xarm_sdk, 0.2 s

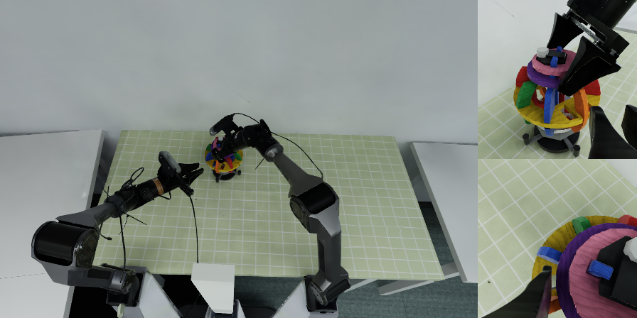R 441 20 165, 37 44 -82, 77 -64 0, 99. L 329 100 191, 61 -75 -24, -77 -63 0, 19. Camera -128 -32 944, 55 0 -83, 3 -100 2
right.set_servo_cartesian([440.8, 19.6, 164.7, -179.9, -35.3, 50.2])
right.set_gripper_position(842)
left.set_servo_cartesian([328.7, 99.9, 190.9, -179.0, -75.9, -51.8])
left.set_gripper_position(157)

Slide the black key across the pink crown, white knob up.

right.set_servo_cartesian([440.7, 22.4, 167.6, -180.0, -36.0, 50.4])
right.set_gripper_position(850)
left.set_servo_cartesian([328.8, 99.9, 191.0, -178.9, -75.9, -51.9])
left.set_gripper_position(150)
